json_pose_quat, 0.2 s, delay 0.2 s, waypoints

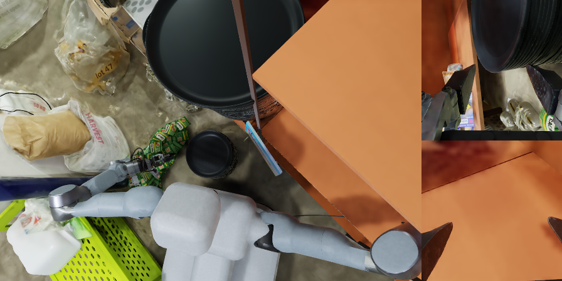R 543 -579 817, 70 37 -61, 48 -88 2, 101. L 196 338 289, 48 -75 -44, -32 32 -89, 56. Camera 149 -186 1667, 12 24 -96, 20 -96 -21
{"right": {"position": [0.543, -0.579, 0.817], "rotation": [0.102, -0.868, -0.224, -0.431], "gripper": 0.101}, "left": {"position": [0.196, 0.338, 0.289], "rotation": [0.124, -0.277, 0.803, -0.513], "gripper": 0.056}}

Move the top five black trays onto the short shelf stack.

{"left": {"position": [0.178, 0.327, 0.259], "rotation": [0.126, -0.231, 0.811, -0.522], "gripper": 0.055}}
